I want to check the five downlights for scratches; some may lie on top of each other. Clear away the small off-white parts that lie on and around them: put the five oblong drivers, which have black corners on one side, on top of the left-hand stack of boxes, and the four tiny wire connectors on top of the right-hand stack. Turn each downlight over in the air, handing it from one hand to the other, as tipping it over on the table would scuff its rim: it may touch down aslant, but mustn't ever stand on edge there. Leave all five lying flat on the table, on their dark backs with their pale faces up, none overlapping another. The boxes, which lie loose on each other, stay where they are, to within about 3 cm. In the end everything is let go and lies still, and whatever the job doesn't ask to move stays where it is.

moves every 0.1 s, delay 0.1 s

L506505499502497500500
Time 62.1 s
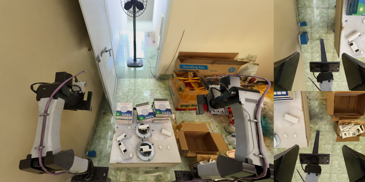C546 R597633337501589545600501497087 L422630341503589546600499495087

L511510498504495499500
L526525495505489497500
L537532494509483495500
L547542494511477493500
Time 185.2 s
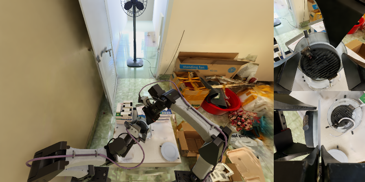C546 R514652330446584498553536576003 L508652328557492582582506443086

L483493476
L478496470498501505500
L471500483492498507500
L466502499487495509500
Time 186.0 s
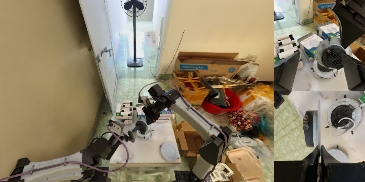C546 R514653330446584499553535577003 L490638324550496586586495449086

R469489495543487499499 L444535507469498523500
R458478494550484502499 L437535506465499523500
R456477504554486503499 L435539505460499524500
R457482512554488503499 L437544503456501523500
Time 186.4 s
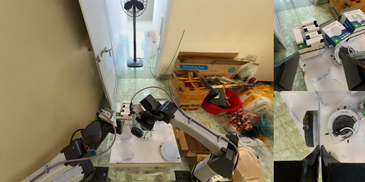C546 R505655321448584515538507592003 L468639333536522591593497464086

R459489519554489503499 L446543497456504520500
R461489523555489504499 L453540493457506516500
R463495530556489505499 L462529486465507511500
R463496533556488505499 L469518484472507508500
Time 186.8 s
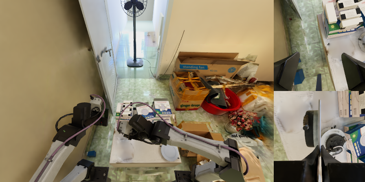C546 R494662318446576536516466593003 L445647340518560578597502476086

R464500537555488506499 L481512481480507505500
R464502537554487506499 L490509483485506503500
R465502536552487507499 L499508484489506501500
R467500532551487507499 L503506486491505500500
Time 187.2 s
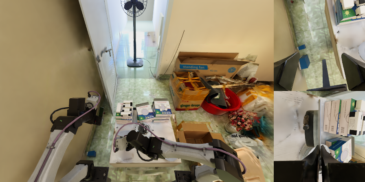C546 R486675322439559553496431572003 L436650339515572568597504475086

R467489529549486511499 L504504489493504499500
R465479526549484514499 L504503490494504499500
R470478521542487513499 L504502491494503499500
R476482516536489510499 L504502491494503499500
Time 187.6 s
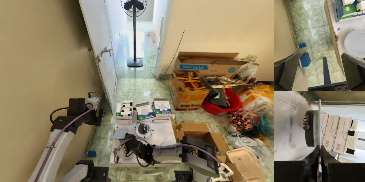C546 R478687327429541558482411541003 L436651338515574566596504473086

R486479511526493510499 L504502491494503499500
R494475509518497510499 L504502492494503499500
R499471509513499511499 L504502492494503499500
R501472509509501510499 L504502492495502498500
